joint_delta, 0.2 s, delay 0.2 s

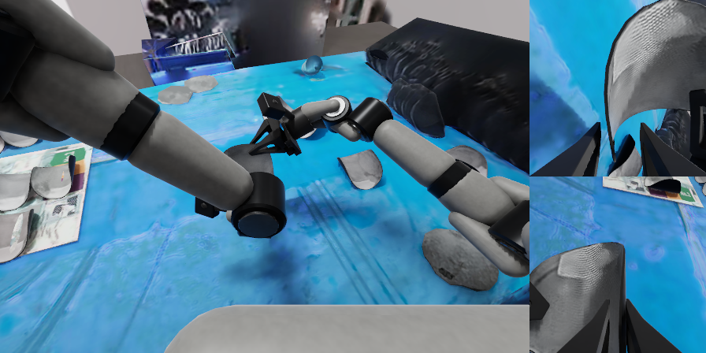R joints -29 27 -33 -103 4 8 -70, 509 78 177, -12 84 -53, 93 29 24, 12. L joints -90 27 -114 -121 -114 -53 -64, 434 71 127, 88 1 -48, 48 -9 88, 31. Torso joints 560. Base. Camera 64 58 549, 70 -1 -72, 0 -100 1

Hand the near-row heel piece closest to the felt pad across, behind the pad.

R514560522460532499500488 L451606453381513521457507 B500500500
